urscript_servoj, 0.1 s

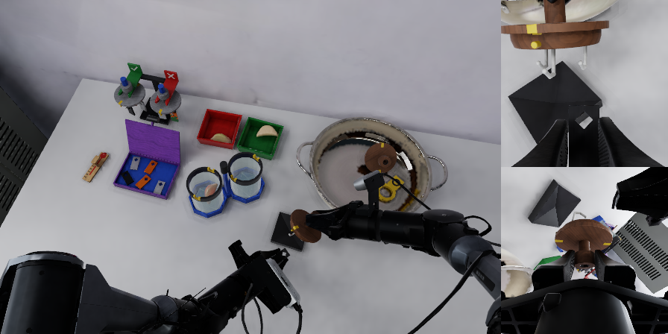R joints 5 99 -45 79 57 -82, 299 -86 113, 14 84 -52, -61 49 63, 27. L joints -73 100 -31 -52 -43 33, 214 -27 77, 69 -50 -52, -66 -73 -18, 17. Camera 22 -10 796, 47 10 -88, 20 -98 0
servoj([0.0822, 1.7297, -0.7843, 1.3719, 0.9885, -1.4349]) # right
rq_move(187) # right
servoj([-1.2712, 1.7502, -0.5428, -0.9108, -0.7531, 0.5707]) # left
rq_move(212) # left

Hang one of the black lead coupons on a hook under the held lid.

rq_move(255) # right
servoj([-1.2780, 1.7433, -0.5688, -0.9198, -0.7996, 0.5718]) # left
rq_move(228) # left
